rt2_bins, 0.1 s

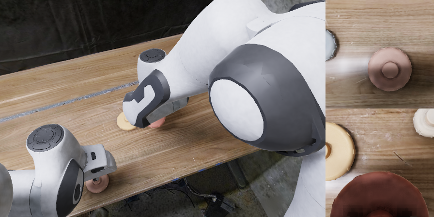R 514 -125 101, 1 2 -100, 2 -100 -2, 26. L 350 146 118, 1 0 -100, -1 -100 0, 45. Camera 71 6 796, 54 -20 -82, -35 -94 0

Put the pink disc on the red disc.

0 136 142 126 128 128 128 255 128 127 127 128 128 128 106
